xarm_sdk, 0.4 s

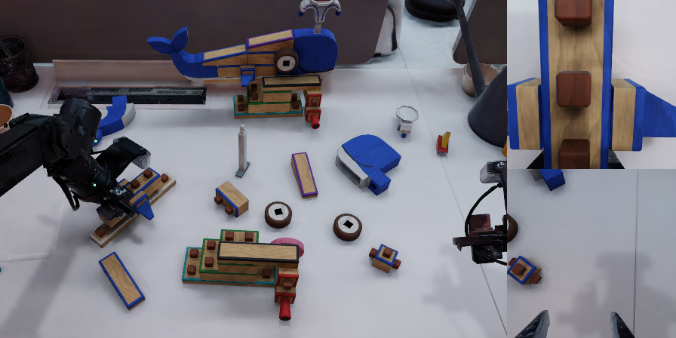R 343 -335 167, 57 5 -82, 10 -99 0, 40. L 462 246 50, 21 -17 -96, -61 -79 1, 31. Camera 6 2 707, 64 0 -77, 1 -100 1
right.set_servo_cartesian([343.2, -335.4, 167.4, 179.7, -35.1, 6.0])
right.set_gripper_position(381)
left.set_servo_cartesian([462.0, 245.8, 50.1, 179.6, -15.6, -37.2])
left.set_gripper_position(301)

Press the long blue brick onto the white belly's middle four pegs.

right.set_servo_cartesian([343.2, -335.6, 167.5, 179.7, -35.1, 6.0])
right.set_gripper_position(376)
left.set_servo_cartesian([462.0, 245.7, 44.2, 179.9, -16.0, -37.2])
left.set_gripper_position(176)
